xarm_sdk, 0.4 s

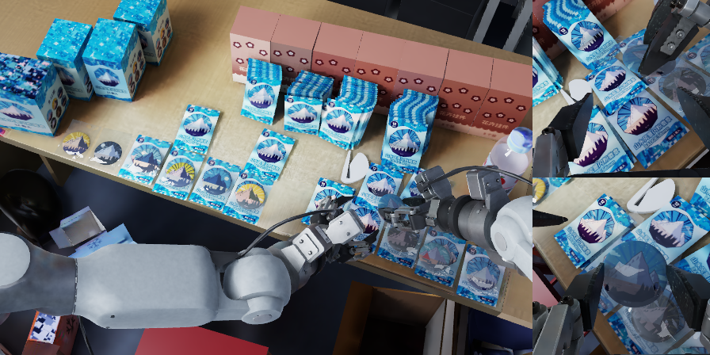R 656 -43 87, 35 54 -76, 70 -69 -17, 53. L 622 7 92, 76 -41 -51, -58 -78 -24, 68. Camera 106 34 1087, 47 14 -87, 28 -96 0
right.set_servo_cartesian([656.2, -43.2, 87.1, -167.3, -38.4, 37.2])
right.set_gripper_position(453)
left.set_servo_cartesian([621.9, 6.5, 91.6, -154.7, -55.3, -58.1])
left.set_gripper_position(572)

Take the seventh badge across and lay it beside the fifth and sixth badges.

right.set_servo_cartesian([656.5, -43.5, 87.3, -167.3, -38.4, 37.2])
right.set_gripper_position(341)
left.set_servo_cartesian([624.1, -17.7, 97.6, -141.6, -56.9, -78.3])
left.set_gripper_position(563)
